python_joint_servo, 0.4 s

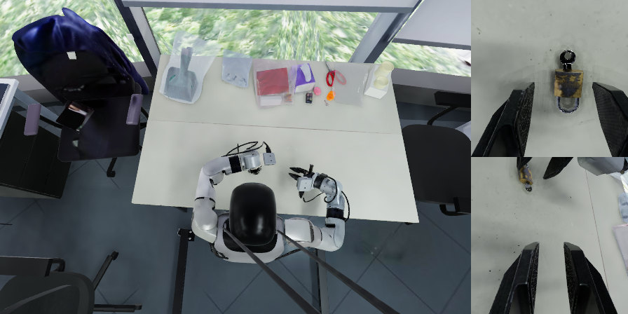R joints 0 -49 -10 6 6 -40 63, 246 -179 81, 46 76 -46, 76 -7 64, 20. L joints -84 15 -67 14 -39 83 -32, 272 -32 29, 4 -18 -98, -98 -19 -1, 46. Camera -28 51 1042, 32 1 -95, 4 -100 1
right.servo_j([-0.007, -0.854, -0.173, 0.099, 0.098, -0.691, 1.094])
right.gripper.move(0.020)
left.servo_j([-1.459, 0.255, -1.172, 0.245, -0.673, 1.443, -0.552])
left.gripper.move(0.046)

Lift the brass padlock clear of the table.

left.servo_j([-1.460, 0.241, -1.242, 0.310, -0.765, 1.365, -0.493])
